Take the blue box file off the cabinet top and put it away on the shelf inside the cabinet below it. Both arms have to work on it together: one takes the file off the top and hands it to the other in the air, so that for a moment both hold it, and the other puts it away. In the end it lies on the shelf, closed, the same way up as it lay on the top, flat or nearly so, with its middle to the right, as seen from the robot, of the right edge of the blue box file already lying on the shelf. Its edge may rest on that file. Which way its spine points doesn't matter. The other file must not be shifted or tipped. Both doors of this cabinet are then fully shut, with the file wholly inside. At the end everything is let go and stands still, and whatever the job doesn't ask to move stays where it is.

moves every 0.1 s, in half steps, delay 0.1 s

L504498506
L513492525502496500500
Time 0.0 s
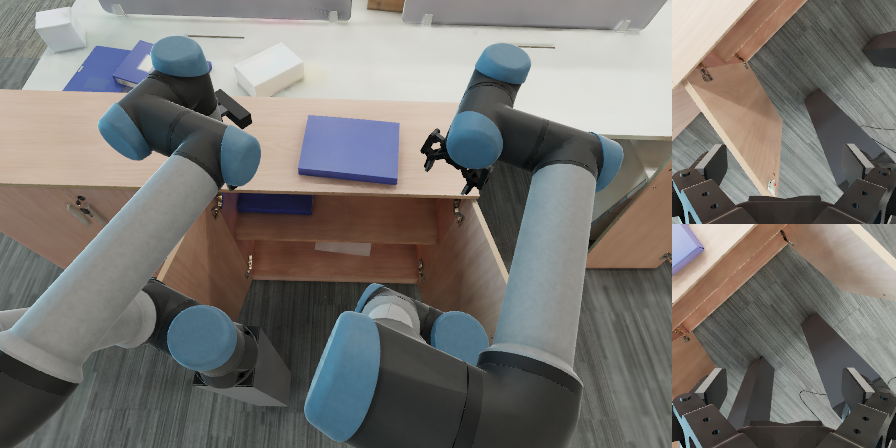C562 R563670369497600497576500435085 L440671371497600498572501431085

L527486555502492500500
L545482588504486500500
L560482615504482500500
L576486640506480500500
L587496662506476500500
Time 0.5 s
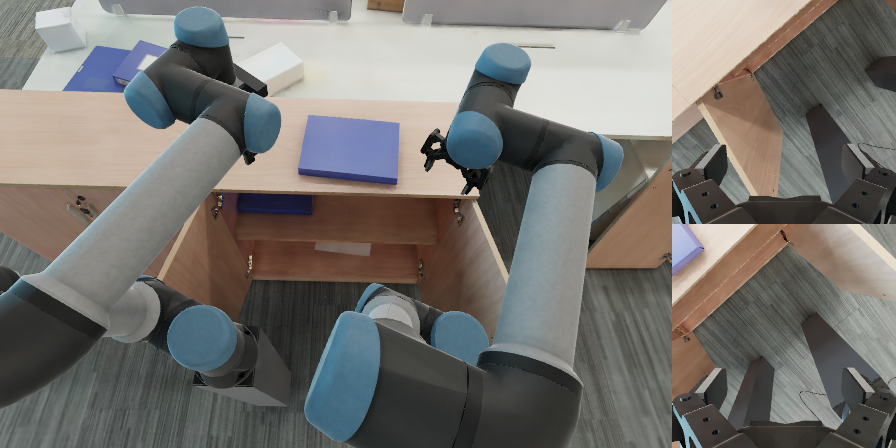C562 R563670369497600497576500435085 L451667392497600501579503439085

L600512681508474500500
L609530692508472500500
L617550700508472498500
L623574704508470498500
L625596699508468496500
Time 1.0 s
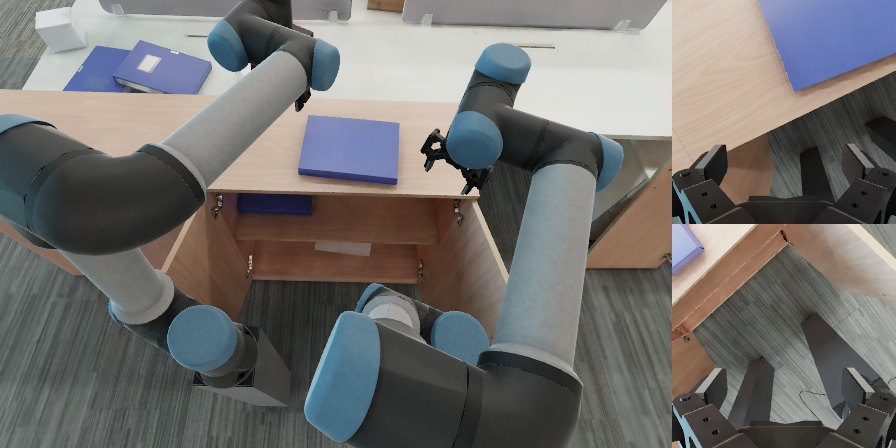C562 R563670369497600497576500435085 L476674436498600507591505458085

L623618692508468498500
L618636676506470496500
L611650660506472496500
L602658641506472496500
L591658619506474496500
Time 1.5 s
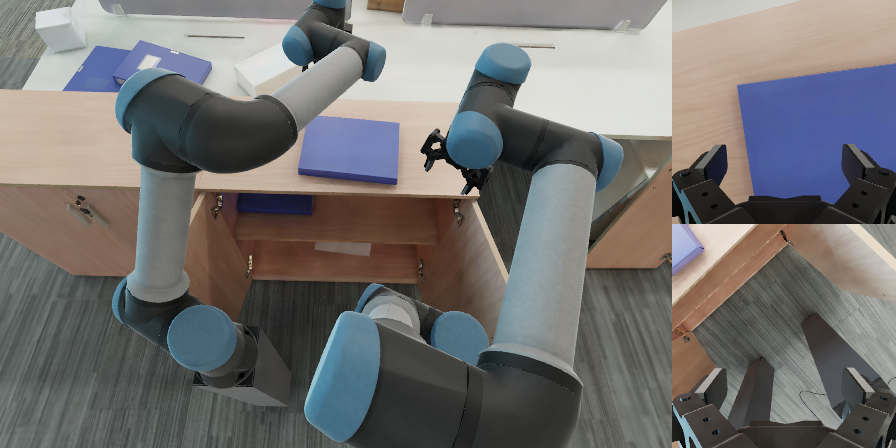C562 R563670369497600497576500435085 L503703477500599513598503481085

L577652598506476496500
L564638577504480496500
L549618557504484498500
L534592538502490498500
L519560521502494500500
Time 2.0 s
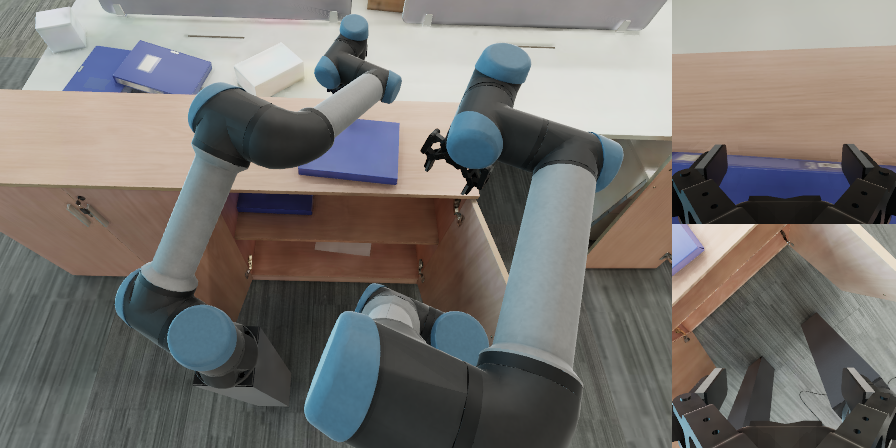C562 R563670369497600497576500435085 L517732494501598517600500496085

L508530508
L502512500
L500506498
L500506498
L500506498
L500506498
L500506498
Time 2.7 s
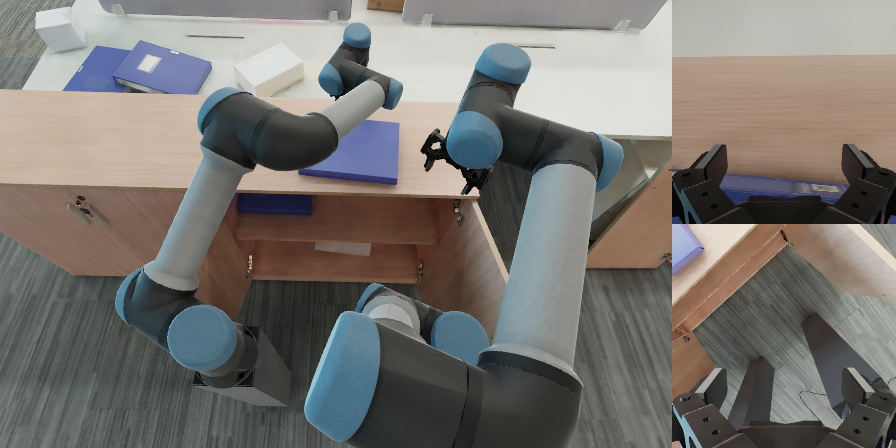C562 R563670369497600497576500435085 L518735495500598518600500498085

L500504498
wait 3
L500514496
L500524492
L499532490
L500530492
L499530490
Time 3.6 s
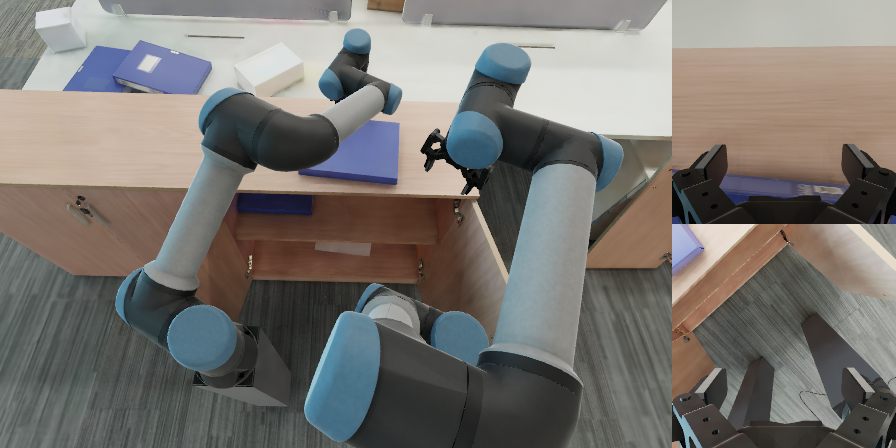C562 R563670369497600497576500435085 L518740494500598518600500498085

L497530488
L497530484
L497524486
L497514480
L497502476
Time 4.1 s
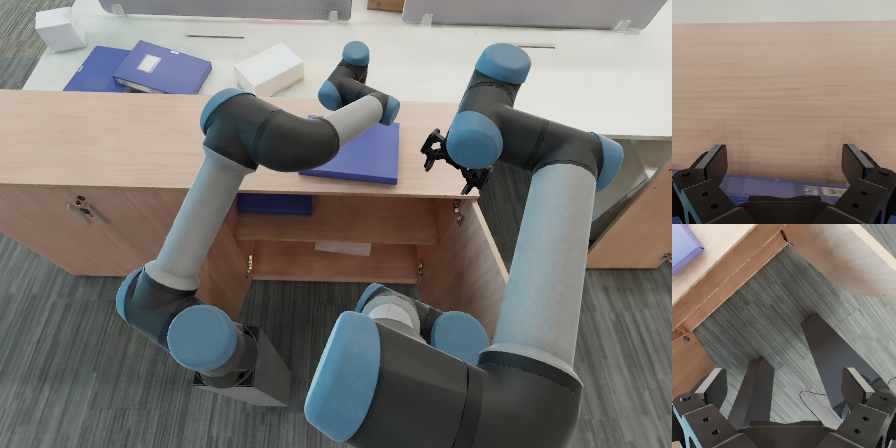C562 R563670369497600497576500435085 L517747490500599517600501498085

L494494470
L494490472
L494490472
L494490472
L494490470
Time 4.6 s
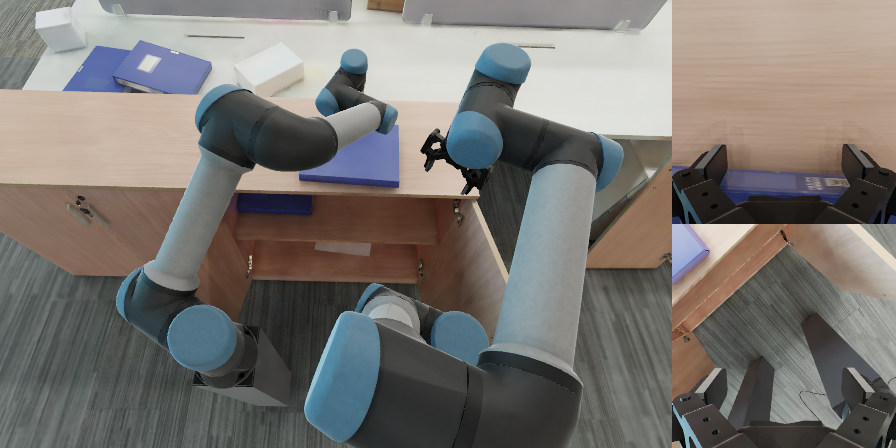C562 R563670369497600497576500435085 L515748483500599517600501498085

L494488472
L496488472
L494488472
L494490470
L494490472
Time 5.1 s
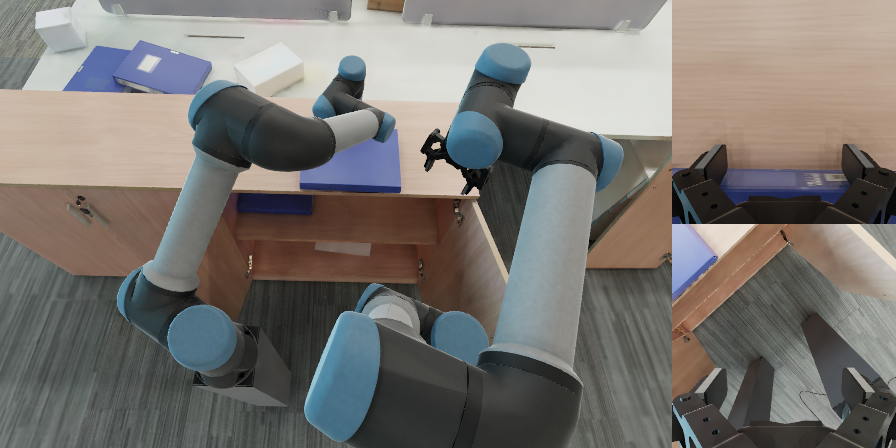C562 R563670369497600497576500435085 L514747476500599517600501498085

L494490470
L494490470
L494490470
L496490472
L494490472
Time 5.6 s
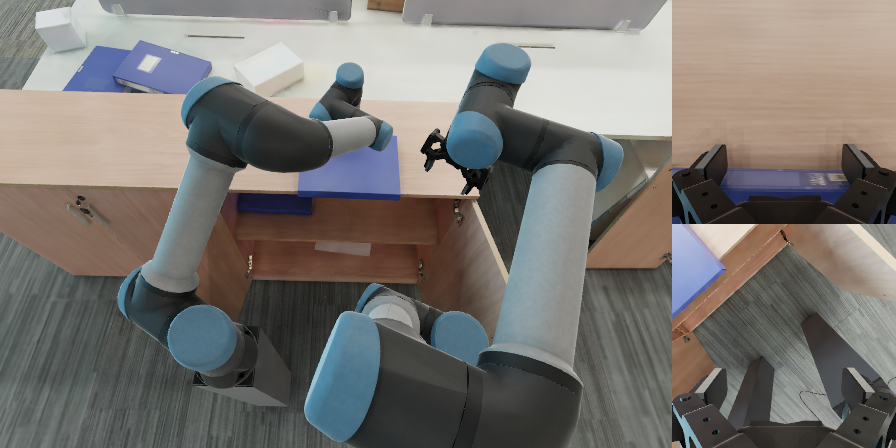C562 R563670369497600497576500435085 L512747469500599517600501498085

L494490470
L494490470
L494490470
L494490472
L494490470
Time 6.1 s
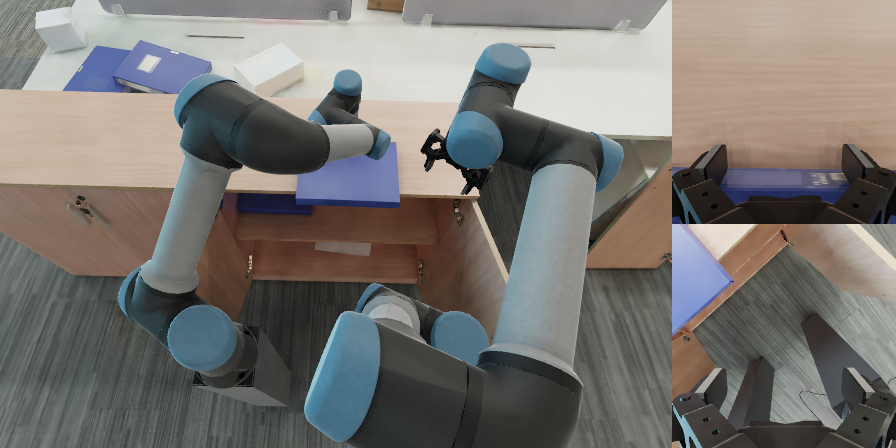C562 R563670369497600497576500435085 L511747462500599517600501498085

L497490480
L499460490502498496500
L500432500502498494500
L495424480507492482500
L490438462512486471500
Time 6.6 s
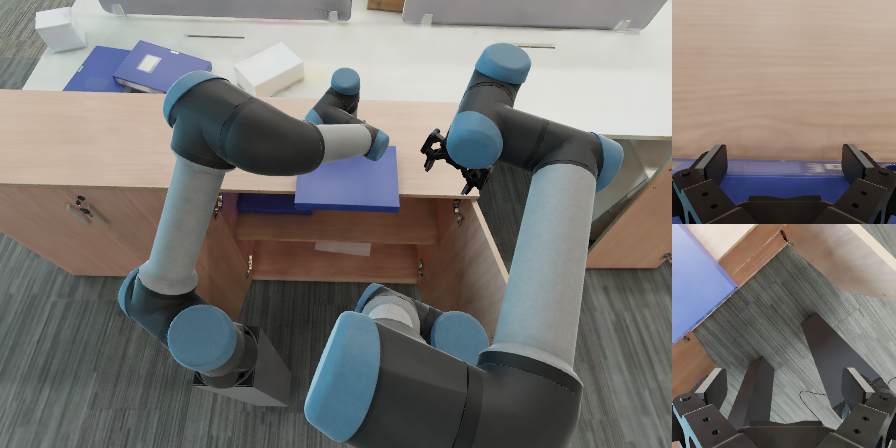C562 R563670369497600497576500435085 L510739459503598518600497499085

L489450449518482463500
L489450451518484461500
L487454449518484461500
L487454449516484461500
L487454449516484463500
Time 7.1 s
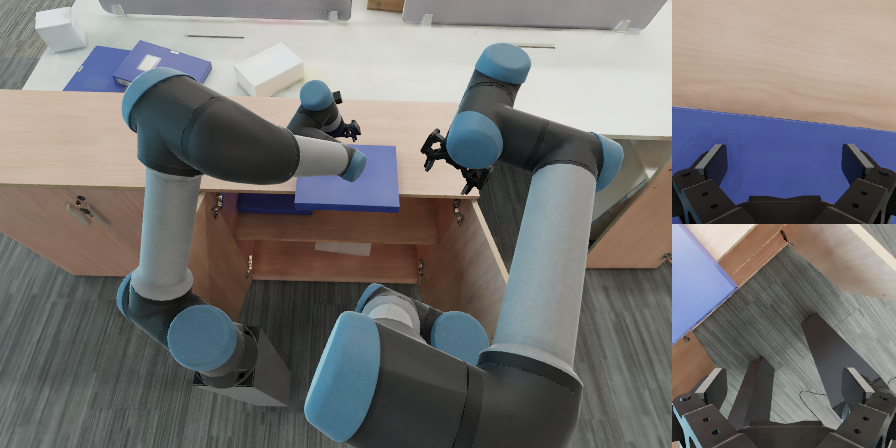C562 R563670369497600497576500435085 L507730446528590533594467510085

L487452449516484463500
L487454449516484463500
L487454449516484461500
L485454449516484461500
L485454447516482461500
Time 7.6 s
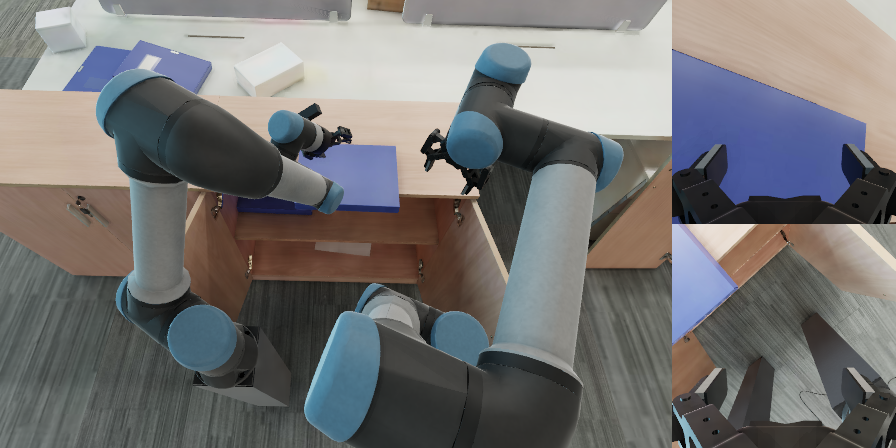C562 R563670369497600497576500435085 L505721434547574548578440515085

L485454447516482463500
L487454447516484463500
L487456447516484463500
L487458447516484463500
L487460447516484463500
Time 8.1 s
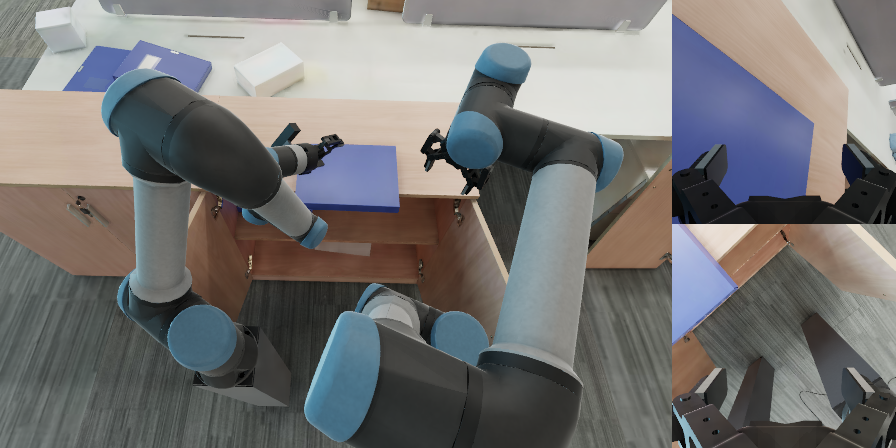C562 R563670369497600497576500435085 L501712422558551563555418516085

L485460447516484463500
L485462447516484463500
L485460447516484463500
L487464449514486465500
L487466453512486467500
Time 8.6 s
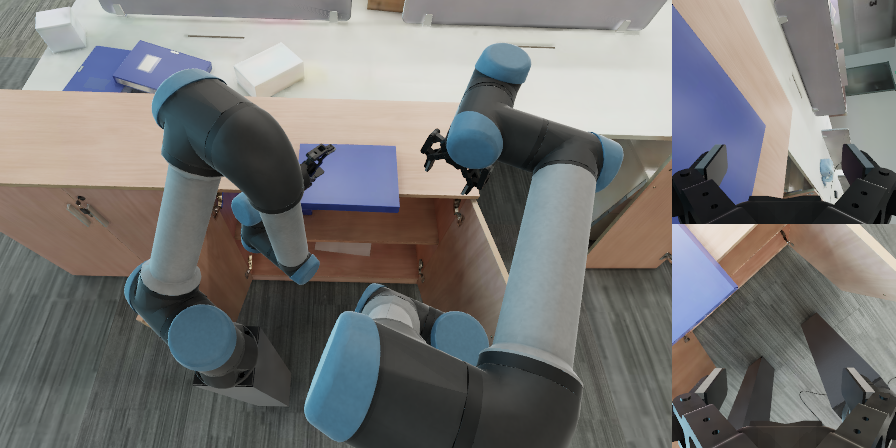C562 R563670369497600497576500435085 L498703410561524576527404509085

L490476466509490477500
L493482476507492486500
L497492490504498494500
L500496494
hold
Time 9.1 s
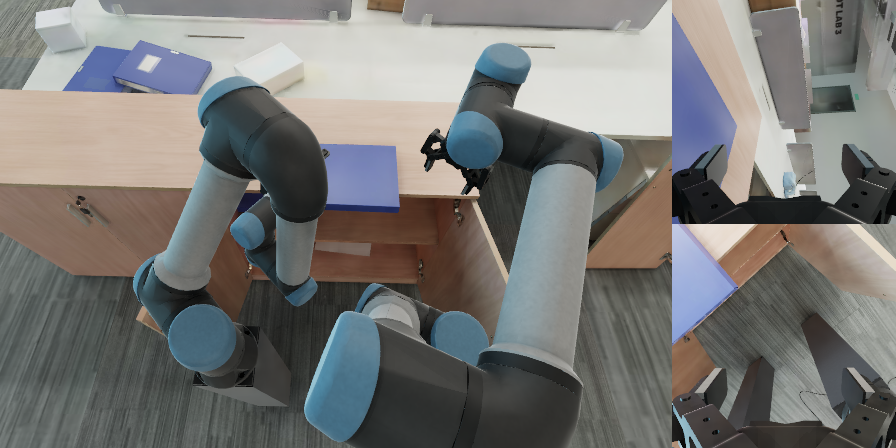C562 R563670369497600497576500435085 L497699405559514579515401506085

hold
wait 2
L500504500
L504520498502498496500
L508544492504496494500
L507566484505494490500
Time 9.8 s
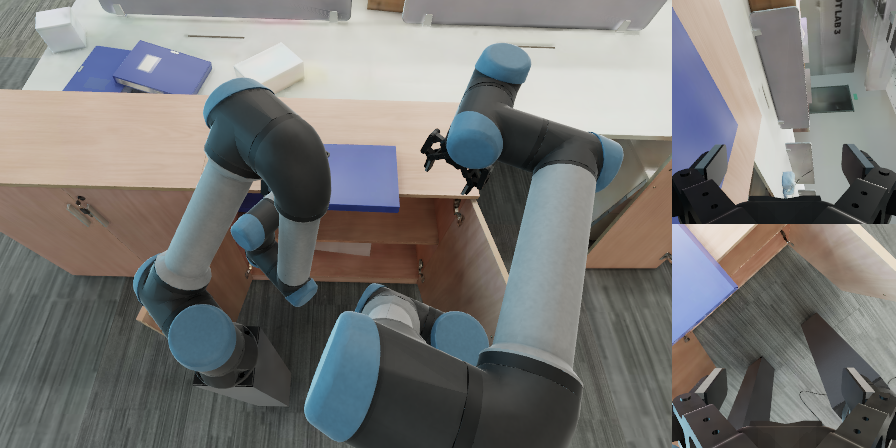C562 R563670369497600497576500435085 L497703404559512580513401505085

L501580474507494488500
L490586466505494486500
L480584461505494488500
L474576461503496488500
L472560465503496490500
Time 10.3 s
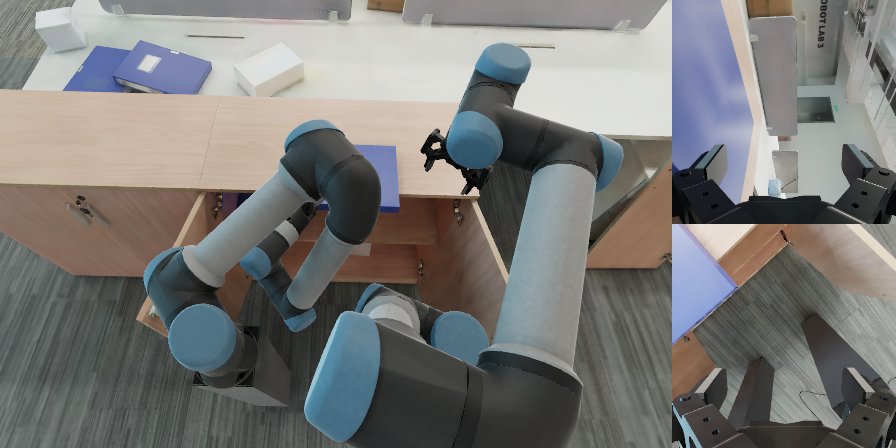C562 R563670369497600497576500435085 L495721397555502583503400501085

L479538477502498492500
L489516489
L498504498
hold
hold
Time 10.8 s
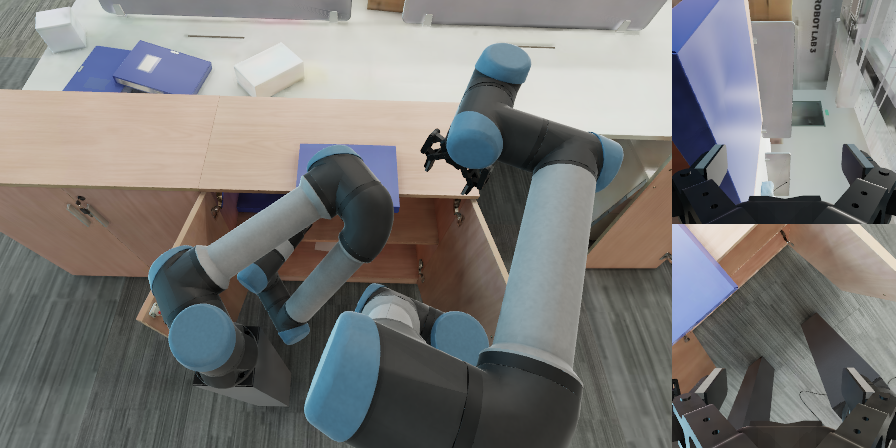C562 R563670369497600497576500435085 L492726394555500584500400500085

hold
L500512502
L500524502
L498534504
L498526502
L498526502
L498528502
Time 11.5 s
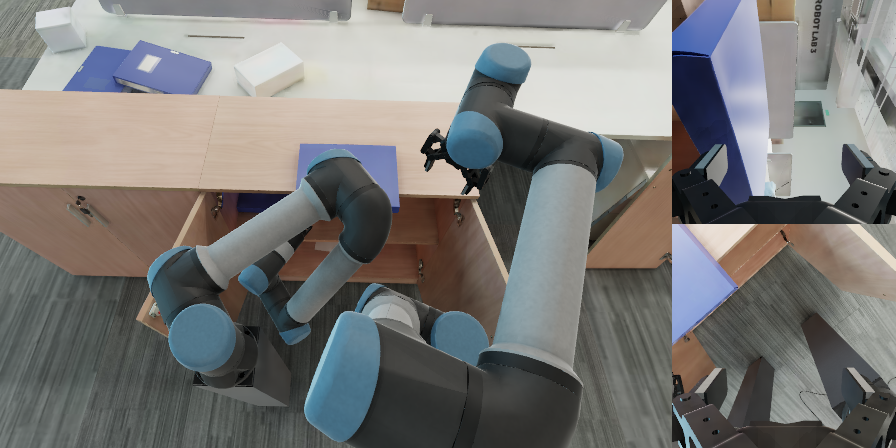C562 R563670369497600497576500435085 L492731394555500584500400500085

L498534504
L498528504
L500528504
L500530504
L500534506
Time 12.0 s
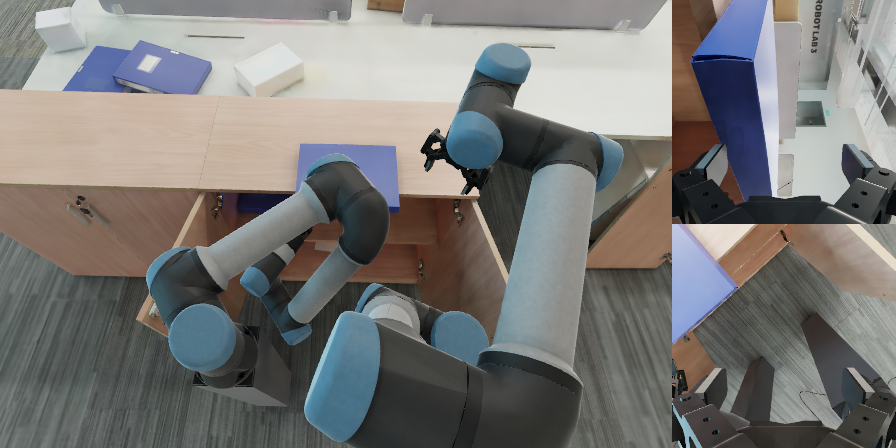C562 R563670369497600497576500435085 L491738395555500584500400500085

L500528506
L505522512
L509518518
L513518523
L511512519
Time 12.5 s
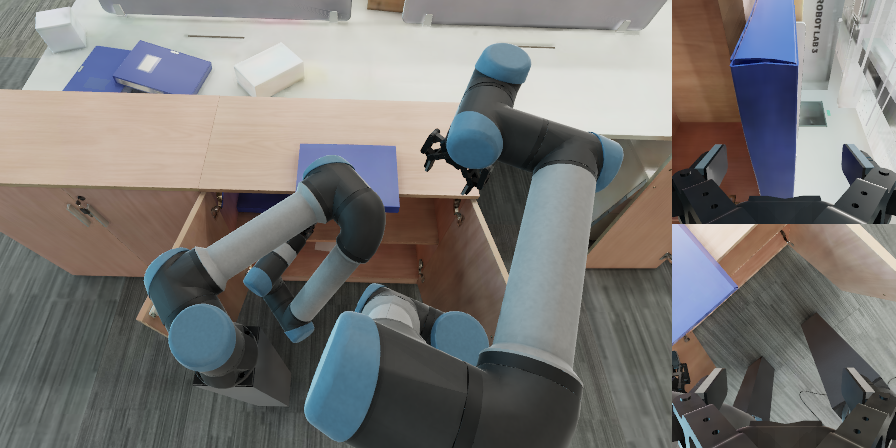C562 R563670369497600497576500435085 L493744398555500584500400500085

L513506521
L515500523
L520498529
L517498525
L517498525
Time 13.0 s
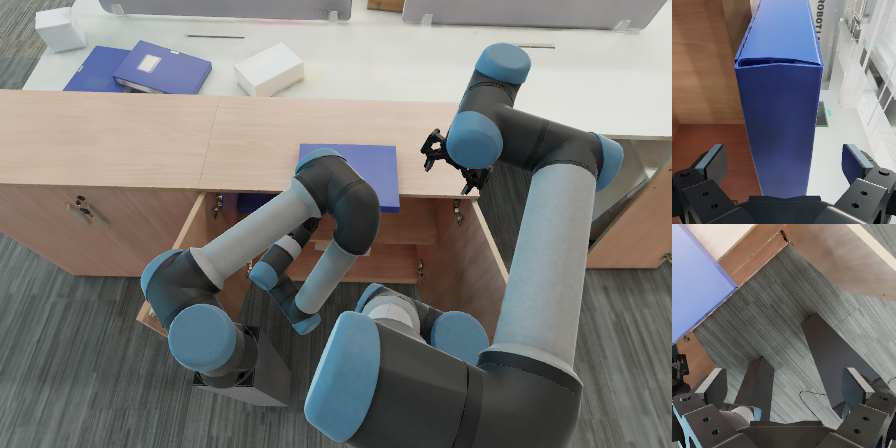C562 R563670369497600497576500435085 L496745403555500584500400500085

L517498523
L511498517500502500460
L504496508500502500460
L500496502502500500460
L502494502502500500460
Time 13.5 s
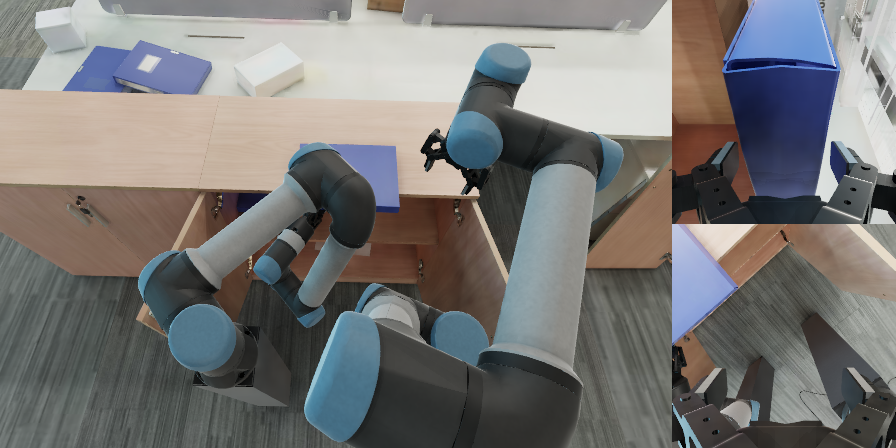C562 R563670369497600497576500435085 L498745406555500583500400500054

L502496502500500500460
L500496500500500500460
L500496500500500500462
L500496500500500500462
L498470502496500500462
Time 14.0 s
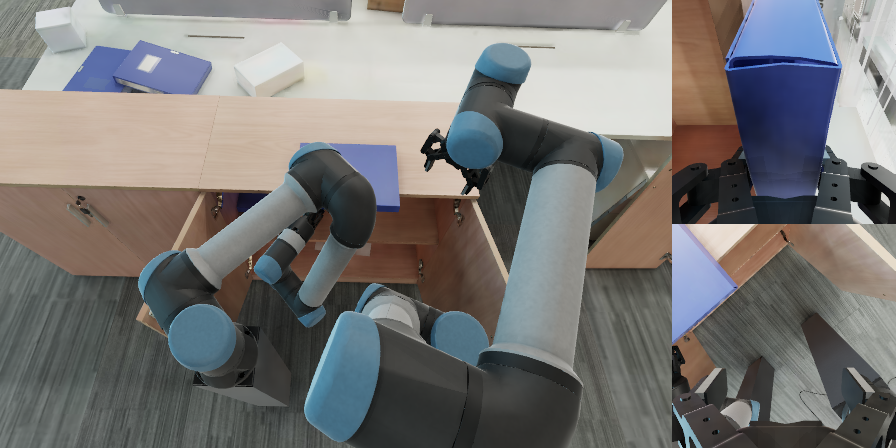C562 R563670369497600497576500435085 L498744407555500583500400500038

L492440504494500500490
L481406511482500499490
L473394516470500500490
L468396508460500500490
L472408498458500500490
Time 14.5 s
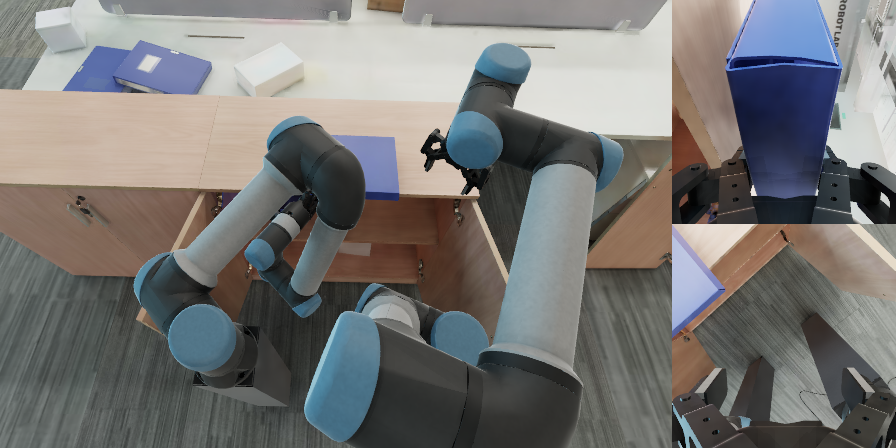C562 R563670369497600497576500435085 L494726409555515582501402518038

L475424485458500500490
L477432479458498500490
L480440469458498500490
L480444465458500500490
L482448461458500498490
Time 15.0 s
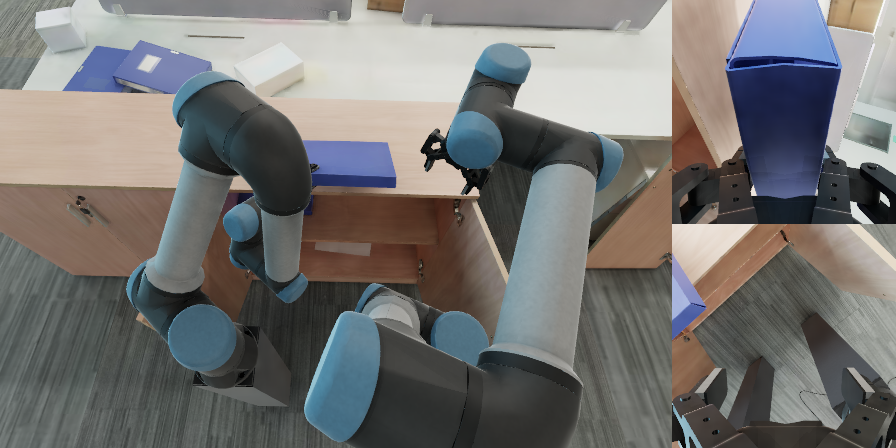C562 R563670369497600497576500435085 L489711403554543572502413550038

L482450459458500498490
L484452455458498500490
L481454453458500500490
L483454449458500500490
L483452449458500498490
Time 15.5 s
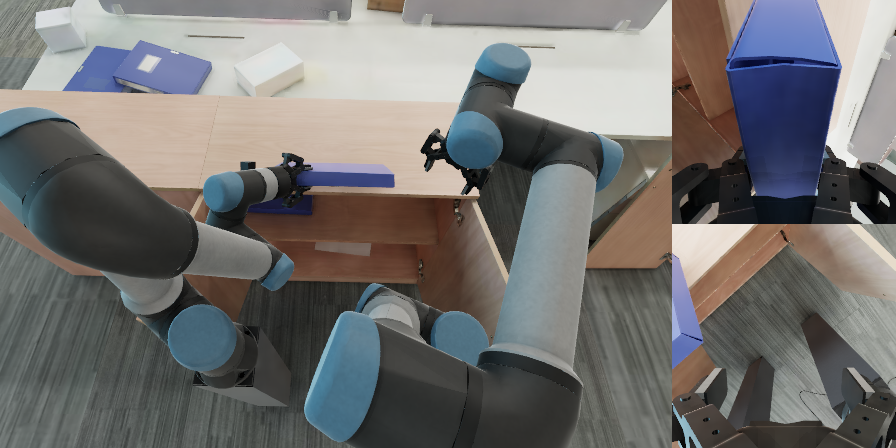C562 R563670369497600497576500435085 L485701393554565553502436577038

L483450449458500500490
L483450449458498500490
L483448447458500500490
L483446445458498498490
L483448449460500498490
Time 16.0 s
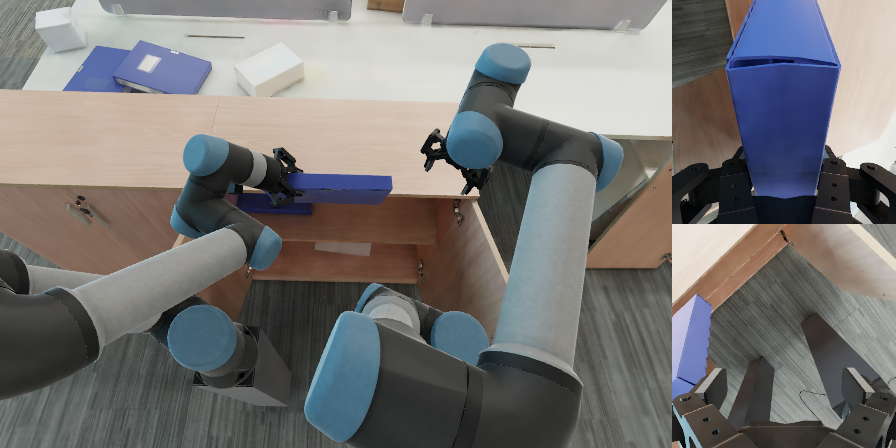C562 R563670369497600497576500435085 L481691380553580528502466594038

L483450451464500500490
L488462465474500499490
L491472476482500499490
L498486492492500498490
L500490498
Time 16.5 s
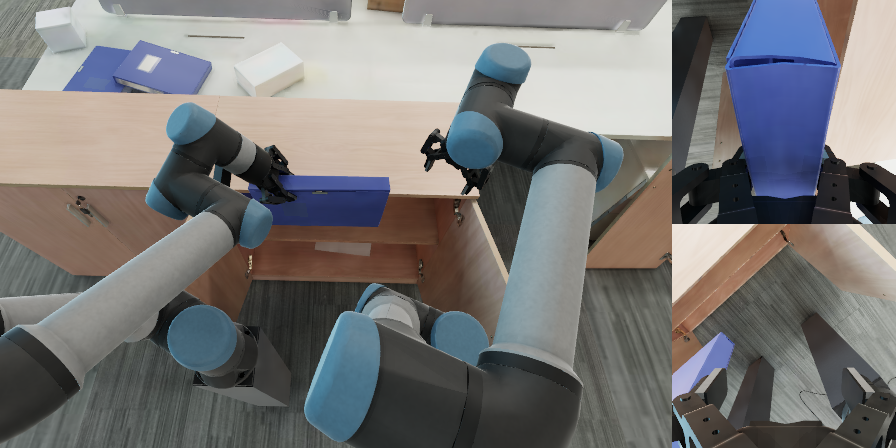C562 R563670369497600497576500435085 L478684372553584511502486599038

L502494502
L500496502
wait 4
R498500500
R494500502500504500500
R486500507500506498500
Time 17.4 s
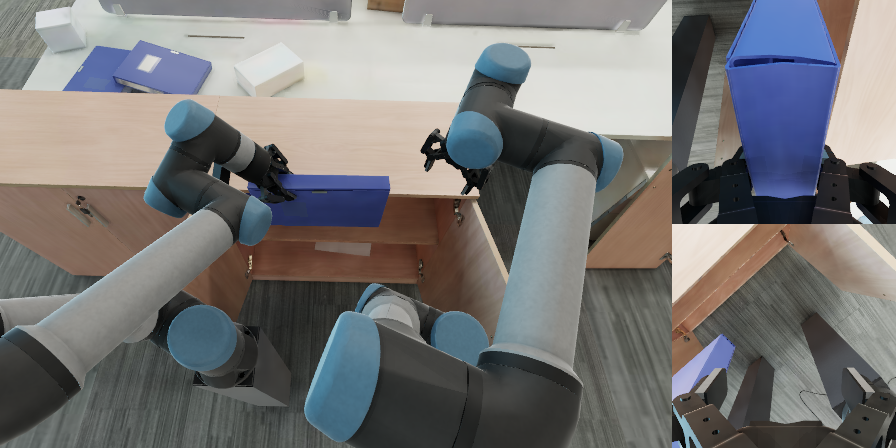C562 R562670369497600497575500434085 L478683372554584511502486599038

R478500509500510496500
R473498512502514496500
R467498514502518496500
R459498518502520494500
R451498519502522494500
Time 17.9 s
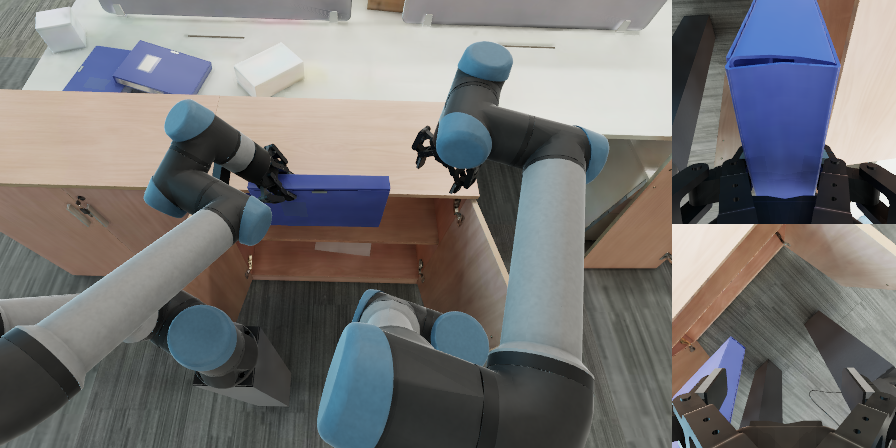C562 R556671371500600498567498426085 L478683372554584511502486599038

R445498519504524494500
R441498517506526494500
R437498515506526492500
R431496514508528494500
R427496514508530494500
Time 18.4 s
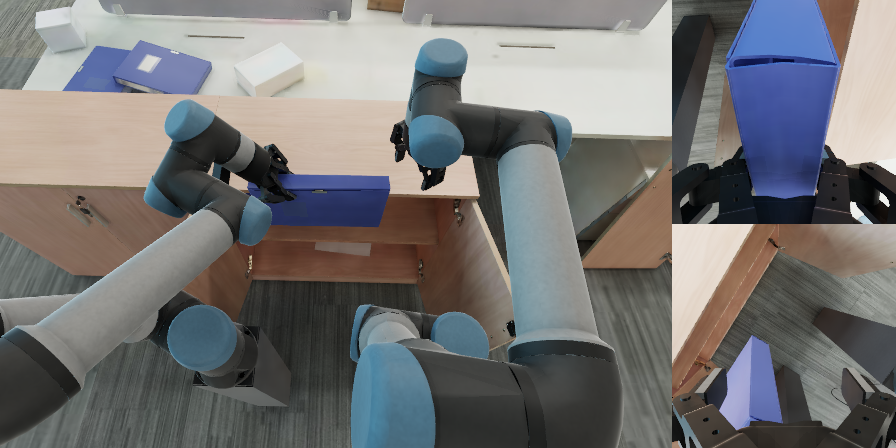C562 R542671374505600500551497414085 L478683372554584511502486599038

R422498510510530495500
R422498508510530495500
R420498502510530497500
R420498500510530497500
R420500496510528497500
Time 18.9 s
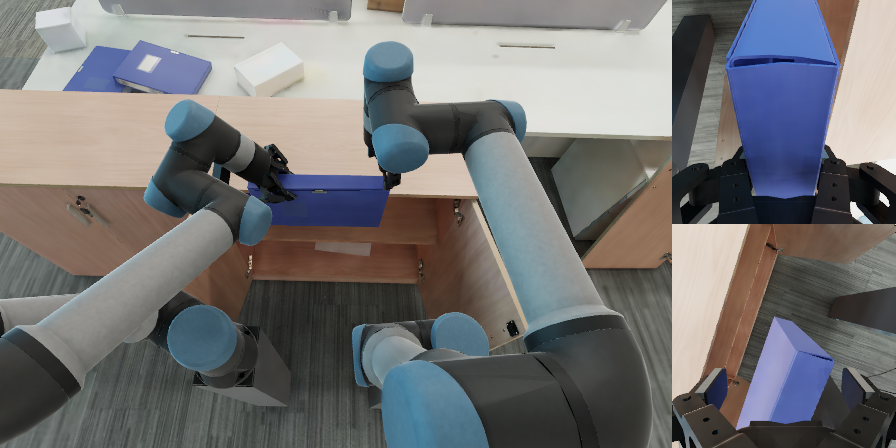C562 R524671375509599505528502404085 L478683372554584511502486599038

R422498494512526499500
R425498492510526499500
R429498490510524501500
R435498490510522501500
R441498489510518501500
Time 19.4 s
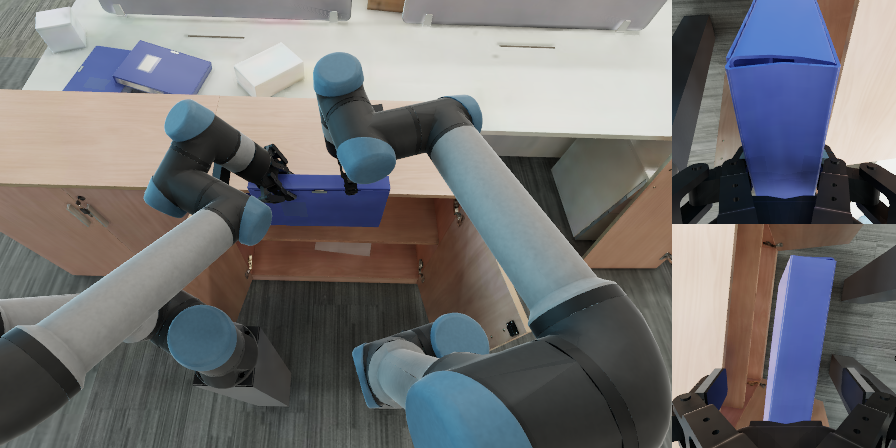C562 R507672372511599511508510401085 L478683372554584511502486599038

R451498491508516502500
R460498492506512502500
R470496494504510502500
R482496497504506502500
R492496500
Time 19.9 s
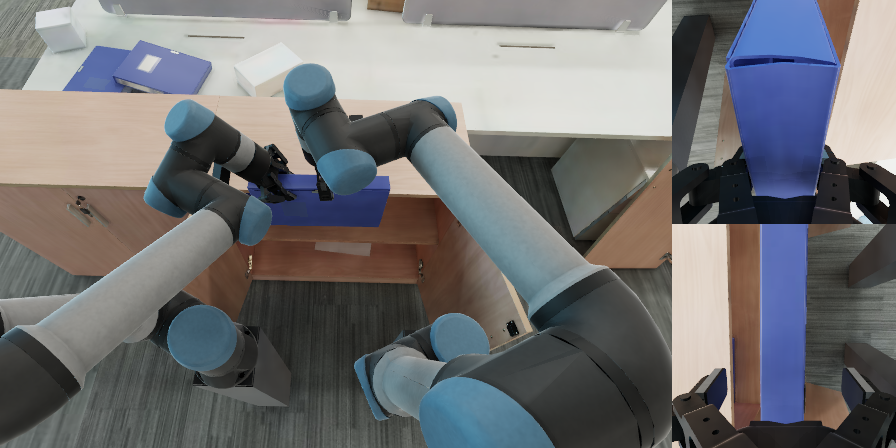C562 R499672370511598514499514401085 L478683372554584511502486599038

R498498502
hold
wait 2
L500480496
L502460494
L502444492
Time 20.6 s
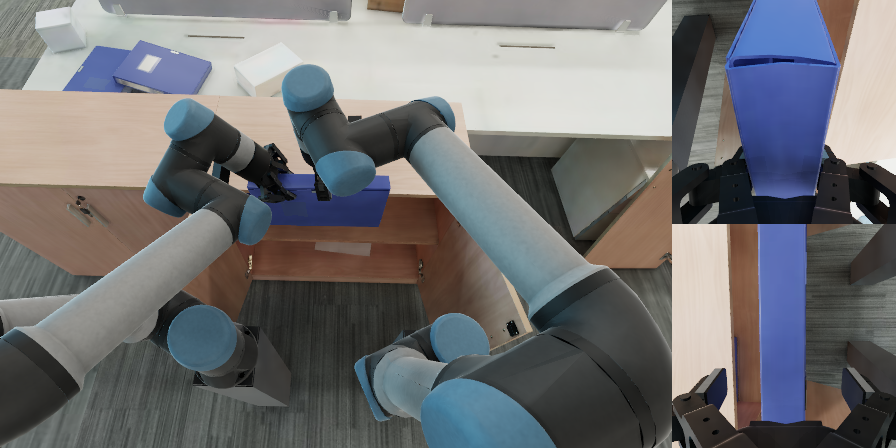C562 R499672370511598515498515401085 L478680372554584511502486599038

L500444494
L498456494
L500470496
L500488496
L500496498
